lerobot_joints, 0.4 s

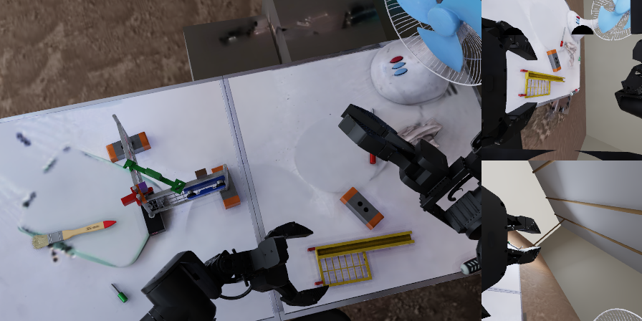R joints 10 -97 49 -130 -118 -55 45, 416 -262 351, 76 62 20, 57 -49 -66, 40. L joints -23 23 -66 -97 10 20 -36, 243 -193 51, -9 -85 -51, -99 10 1, 108. Camera 150 21 1112, 32 -11 -94, -33 -94 0
{"right_j1.pos": 10.5, "right_j2.pos": -96.7, "right_j3.pos": 48.8, "right_j4.pos": -130.2, "right_j5.pos": -117.9, "right_j6.pos": -55.4, "right_j7.pos": 44.6, "right_grip.pos": 37, "left_j1.pos": -22.9, "left_j2.pos": 23.3, "left_j3.pos": -66.0, "left_j4.pos": -97.1, "left_j5.pos": 9.9, "left_j6.pos": 20.2, "left_j7.pos": -35.8, "left_grip.pos": 100}

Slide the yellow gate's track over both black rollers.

{"right_j1.pos": 10.4, "right_j2.pos": -96.5, "right_j3.pos": 48.7, "right_j4.pos": -130.4, "right_j5.pos": -117.5, "right_j6.pos": -55.6, "right_j7.pos": 44.6, "right_grip.pos": 37, "left_j1.pos": -23.5, "left_j2.pos": 20.6, "left_j3.pos": -67.7, "left_j4.pos": -92.1, "left_j5.pos": 8.7, "left_j6.pos": 16.9, "left_j7.pos": -36.8, "left_grip.pos": 99}
